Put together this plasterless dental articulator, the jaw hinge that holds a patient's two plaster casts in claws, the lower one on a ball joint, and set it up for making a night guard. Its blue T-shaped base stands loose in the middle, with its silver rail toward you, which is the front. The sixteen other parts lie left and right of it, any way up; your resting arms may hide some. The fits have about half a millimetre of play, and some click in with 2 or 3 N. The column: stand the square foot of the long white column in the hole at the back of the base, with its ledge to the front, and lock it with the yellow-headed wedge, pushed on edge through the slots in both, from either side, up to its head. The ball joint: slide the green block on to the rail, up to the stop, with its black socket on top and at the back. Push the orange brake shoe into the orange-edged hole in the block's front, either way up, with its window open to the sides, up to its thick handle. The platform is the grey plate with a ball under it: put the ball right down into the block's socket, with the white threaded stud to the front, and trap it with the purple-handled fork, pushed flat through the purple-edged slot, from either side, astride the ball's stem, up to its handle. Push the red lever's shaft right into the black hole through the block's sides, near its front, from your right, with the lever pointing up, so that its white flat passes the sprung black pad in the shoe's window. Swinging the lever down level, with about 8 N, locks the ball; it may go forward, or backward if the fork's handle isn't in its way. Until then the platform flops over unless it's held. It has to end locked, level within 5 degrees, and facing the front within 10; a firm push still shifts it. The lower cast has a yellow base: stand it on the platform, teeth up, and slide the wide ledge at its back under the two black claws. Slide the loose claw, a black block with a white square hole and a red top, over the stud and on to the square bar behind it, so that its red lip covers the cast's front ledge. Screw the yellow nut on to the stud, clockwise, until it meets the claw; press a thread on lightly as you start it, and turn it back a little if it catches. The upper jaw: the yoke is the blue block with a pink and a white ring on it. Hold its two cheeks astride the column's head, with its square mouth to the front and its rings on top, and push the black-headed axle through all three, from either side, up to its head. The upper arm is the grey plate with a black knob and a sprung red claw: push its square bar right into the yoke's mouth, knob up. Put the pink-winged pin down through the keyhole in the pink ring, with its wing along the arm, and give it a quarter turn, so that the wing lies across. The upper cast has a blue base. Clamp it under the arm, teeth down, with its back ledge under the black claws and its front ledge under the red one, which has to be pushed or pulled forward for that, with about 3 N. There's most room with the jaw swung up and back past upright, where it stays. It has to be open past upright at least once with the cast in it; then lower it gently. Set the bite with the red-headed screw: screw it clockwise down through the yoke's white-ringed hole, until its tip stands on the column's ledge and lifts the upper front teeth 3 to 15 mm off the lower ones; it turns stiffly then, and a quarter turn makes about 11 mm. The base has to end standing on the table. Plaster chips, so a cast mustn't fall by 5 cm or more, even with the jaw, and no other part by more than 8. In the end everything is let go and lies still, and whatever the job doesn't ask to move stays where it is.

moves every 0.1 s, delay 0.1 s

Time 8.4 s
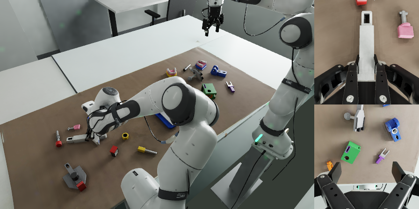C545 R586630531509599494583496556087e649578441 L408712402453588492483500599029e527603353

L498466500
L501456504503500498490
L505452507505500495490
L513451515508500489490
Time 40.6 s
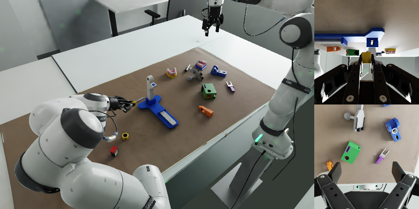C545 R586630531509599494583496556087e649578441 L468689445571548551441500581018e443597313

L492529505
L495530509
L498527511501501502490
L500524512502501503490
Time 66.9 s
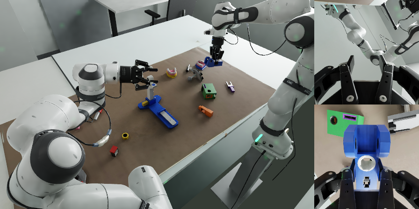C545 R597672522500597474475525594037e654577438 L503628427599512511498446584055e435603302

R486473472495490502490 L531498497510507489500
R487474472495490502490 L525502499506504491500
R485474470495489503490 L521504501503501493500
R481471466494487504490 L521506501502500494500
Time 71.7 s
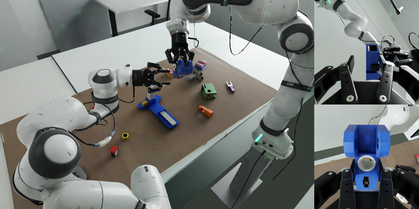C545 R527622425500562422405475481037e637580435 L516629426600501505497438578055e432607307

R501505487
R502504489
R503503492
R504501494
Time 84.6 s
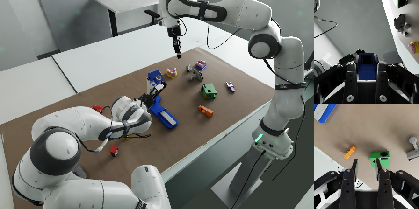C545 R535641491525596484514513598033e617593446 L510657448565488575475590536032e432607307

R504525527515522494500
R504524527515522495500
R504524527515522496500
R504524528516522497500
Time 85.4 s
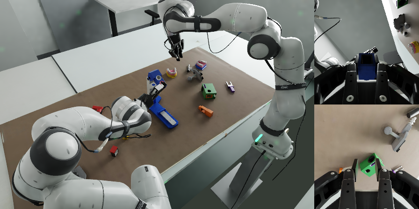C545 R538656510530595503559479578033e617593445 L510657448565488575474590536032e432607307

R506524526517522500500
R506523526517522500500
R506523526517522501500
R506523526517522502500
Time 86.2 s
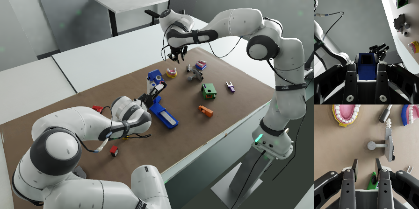C545 R543671526533592521586462533033e617593444 L510657448565488575474590536032e432607307

R505525526518522504500
R505525526518522505500
R505524526518521506500
R505523526518521506500
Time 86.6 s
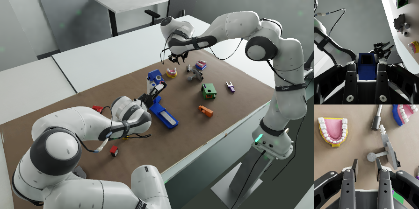C545 R545679533534589529593463506033e616594444 L510657448565488575474590536032e432607307

R505523526519521507500
R505522525519521507500
R505523525519520508500
R505522524519520508500
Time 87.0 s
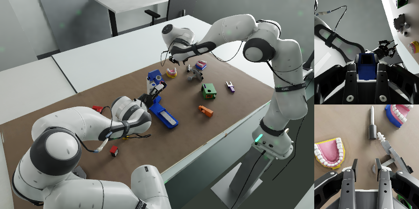C545 R547685540534586537594470483033e615595444 L510657448565488575474590536032e432607307

R505522524519520509500
R505521523519520510500
R505520523519519510500
R505519522516515508500
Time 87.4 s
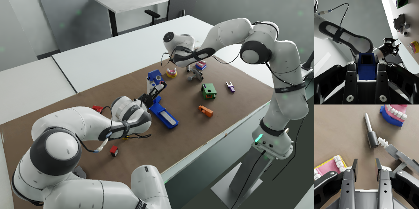C545 R549693546535582545590484460033e612596444 L510657448565488575474590536032e432607307

R505516519512511506500
R503513517509508504500
R502509516507506503500
R501507514505504502500
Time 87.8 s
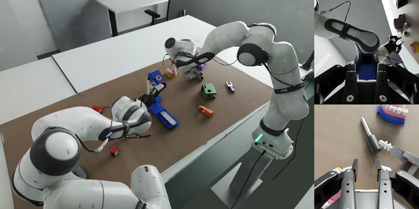C545 R552699550535579550584496446033e610598444 L510657448565488575474590536032e432607307

R500505513504502501500
R500505512504501500500
R500506512503501500500
R501507513503501500500
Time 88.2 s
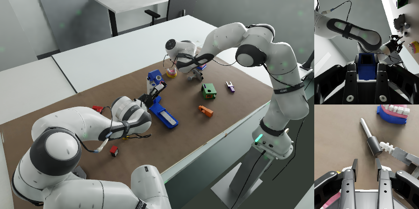C545 R552701552535579551583498445033e609599444 L510657448565488575474590536032e432607307

R500505512503501500500
R499503511503501500500
R498501510503501500500
R498500509503501501500
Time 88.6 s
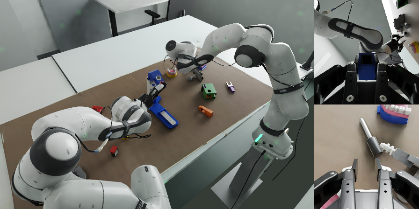C545 R553703553536578551584498445033e608600445 L510657448565488575474590536032e432607307

R498499509503501501500
R498499508
R498500506
R498499505
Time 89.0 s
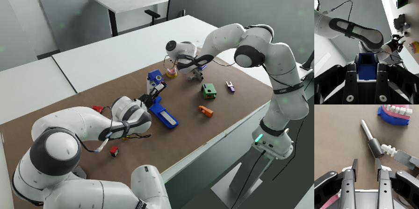C545 R553703554535578552583499445033e608601445 L510657448565488575474590536032e432607307

R497499503
R498499502
hold
hold
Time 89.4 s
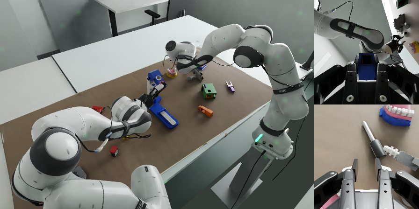C545 R553703555535577553583500444033e608601445 L510657448565488575474590536032e432607307

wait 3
L499501501
L499502502
L498503503
L497504503
L497505504
L497506505
L497506506
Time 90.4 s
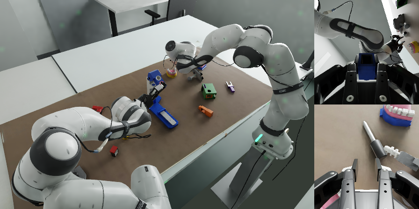C545 R552703555535577553583500444033e608601445 L510658448565488576474590536032e432607307

L497506507
L498505507
L499505508
L499504509
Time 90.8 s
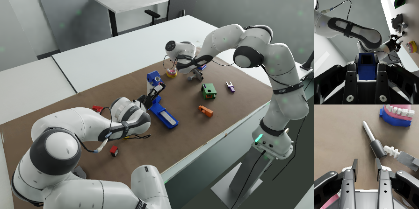C545 R553703555535577553583500444033e608601445 L508659448564489576474590534032e432608307

L499504510
L499504510
L499504509502501501490
L499504509
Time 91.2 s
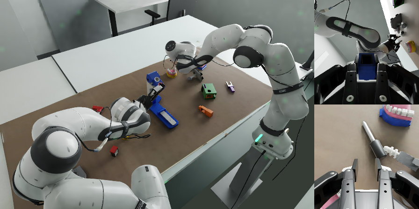C545 R553703555535577553583500444033e608601445 L508660449564489576474591534032e432608308

L498504509
L497506510
L496507512
L495509513
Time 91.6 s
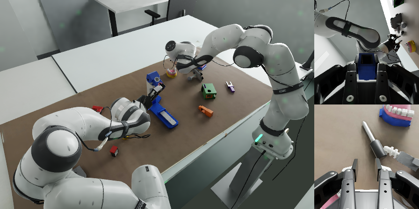C545 R553703555536577553583500444033e608601445 L508661449564489576474590535032e432608309

L493510514
L492511514
L493509513
L496507511
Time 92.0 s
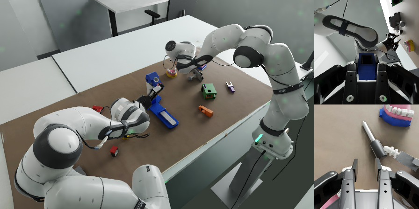C545 R553703555536577553583500444033e608601445 L507663451563489577474590534032e431609311

L496506509
L497506509
L497506508
L498506508
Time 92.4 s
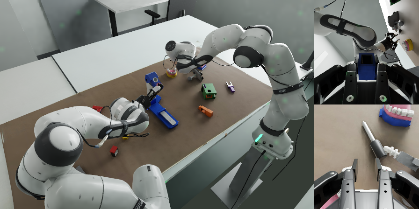C545 R553703555536577553583500444033e608601445 L506664452563489577474590534032e431609312

L498505507
L499504506
L499504505
L499504505
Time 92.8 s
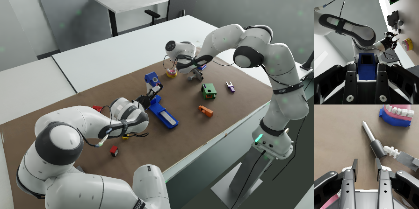C545 R553703555535577553583500444033e608601445 L505664453563489577473590534032e431609313

L500504505
L499503504
L500501503
hold
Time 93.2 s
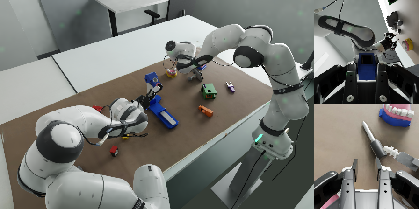C545 R553703555535577553583500444033e608601445 L505665454564489576472589536032e431610314

L501497500
L501497500
L501498499
L501498499
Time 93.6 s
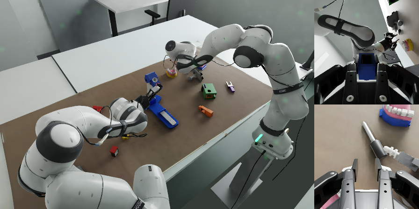C545 R553703555535577553583500444033e608601445 L505665454564489576474590536032e430611314

L501499499
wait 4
R500494497494496501500
R500488495489492502500
R505485495484488503500
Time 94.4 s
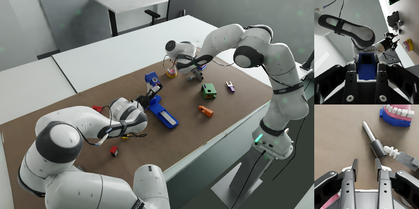C545 R552702555535578552584499446033e609601445 L505665454564488576474590536032e430611314

R511485496480487505500
R517488499478485507500
R520492502478484508500
R520497504479483509500
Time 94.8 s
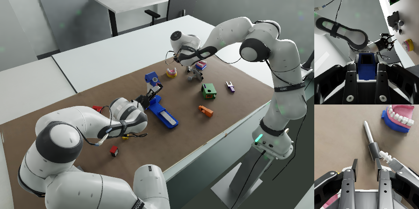C545 R556697555527586542591492459033e615596448 L505665454564488576474590536032e430611314

R518501505481484510500
R511504503487488508500
R507507503488489508500
R503510502489489508500
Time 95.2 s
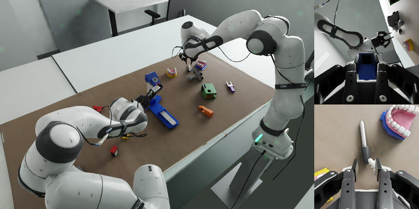C545 R563695557517594530596491474033e623592452 L505665454564488576474590536032e430611314

R502511503489489509500
R502509504492492508500
R502509505493494507500
R500509503494494507500
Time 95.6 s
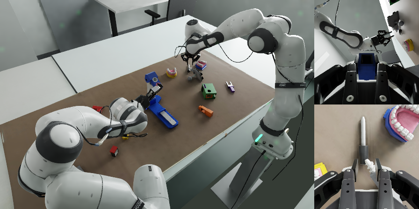C545 R565697558511597522598493484033e626591454 L505665454564488576474590536032e430611314

R498511503494494507500
R498512504494494507500
R498511504496496506500
R497509505497498505500
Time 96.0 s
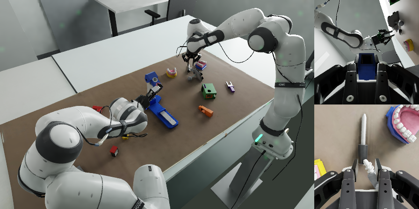C545 R566699557507598518599495490033e627591456 L505665454564488576474590536032e430611314

R496508505498499505500
R495507504498499505500
R495507504499499504500
R496507505499500504500
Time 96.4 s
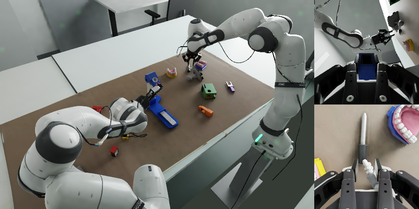C545 R566699557506598517600496491033e627591456 L505665454564488576474590536032e430611314

R497506505499500503500
R498505504
R498503503
R498501502
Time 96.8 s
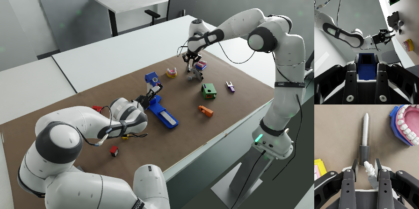C545 R565701558502599516600499492033e627592457 L505665454564488576474590536032e430611314

R497500501
R498499501
R498498502
R499499502
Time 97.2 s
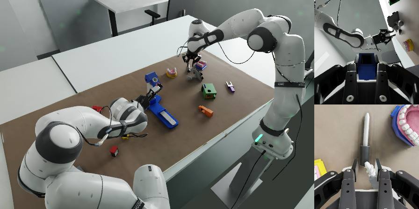C545 R565701558502599516600499492033e627592457 L505665454564488576474590536032e430611314

hold
hold
hold
hold
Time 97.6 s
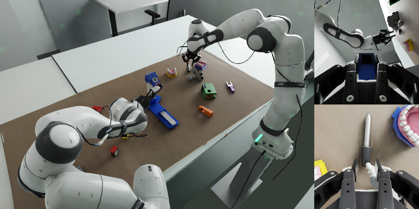C545 R564701559502599516600500492033e627592457 L505665454564488576474590536032e430611314

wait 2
R501499499
R501504501500502500500
R500510503
R500516504500504500500
R498519506501504500500
R497520508501505500500
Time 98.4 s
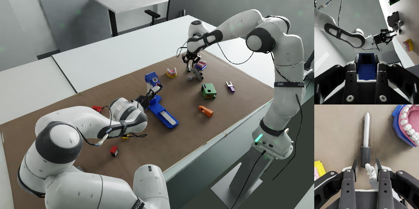C545 R565704559502599515600499491033e626593458 L505665454564488576474590536032e430611314

R496518509502505500500
R496514508502505500500
R496511507502504501500
R497509506502504501500
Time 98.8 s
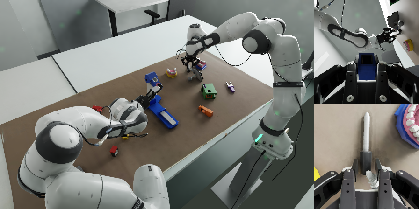C545 R564709560504599514599498489033e624596460 L505665454564488576474590536032e430611314

R498506505502503501500
R499507505502503501500
R498507505502503501500
R498507504502503501500
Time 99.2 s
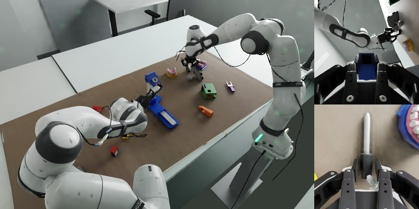C545 R564711561504599514599498488033e623597461 L505665454564488576474590536032e430611314

R498505504502503501500
R498503503502503501500
R497501503502503501500
R497500503502502501500
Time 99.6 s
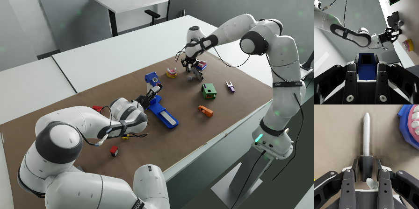C545 R565713561504599514599498488033e622598462 L505665454564488576474590536032e430611314

R497500503502502501500
R498500502502502501500
R498501502
hold
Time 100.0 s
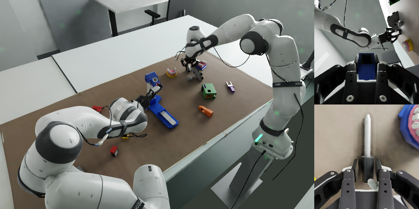C545 R564713562503599515599499487033e622598462 L505665454564488576474590536032e430611314

hold
hold
hold
hold
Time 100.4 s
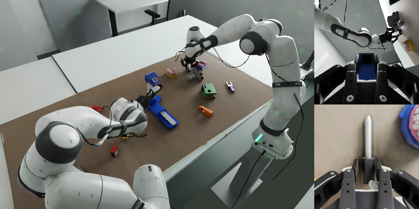C545 R564713562503599516599499486033e622598462 L505665454564489576474590536032e430611314

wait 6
R502499499500500500467
R502499499500500500467
R502499499500500500467
R502499499500500500477
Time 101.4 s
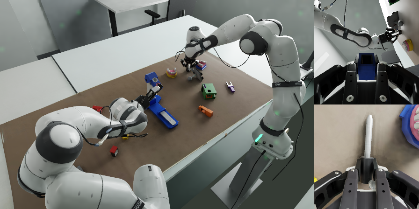C545 R564713562503599516599500486023e622598462 L505665454564489576474590536032e430611314

R502499499500500500477
R502499499500500500477
R502499499
R502499499
R502499499
R502499499
hold
